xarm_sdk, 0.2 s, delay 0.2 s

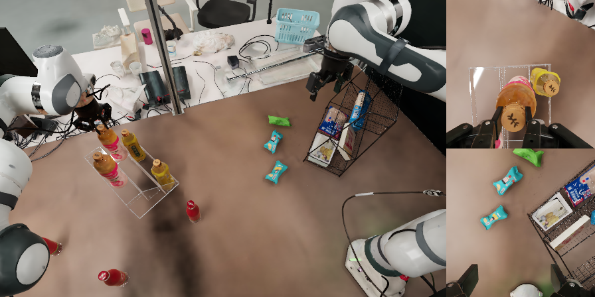R 497 -456 450, -16 -3 -99, 5 -100 2, 88. L 714 320 317, 5 3 -100, 46 -89 0, 31. Camera 52 55 1047, 50 -17 -85, -31 -95 0
right.set_servo_cartesian([497.0, -456.0, 450.4, 178.6, 9.6, 2.4])
right.set_gripper_position(850)
left.set_servo_cartesian([714.2, 320.4, 317.3, -179.9, -3.4, 27.4])
left.set_gripper_position(298)

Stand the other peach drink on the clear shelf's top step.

left.set_servo_cartesian([674.2, 305.9, 417.5, -179.7, -3.9, 28.5])
left.set_gripper_position(1)
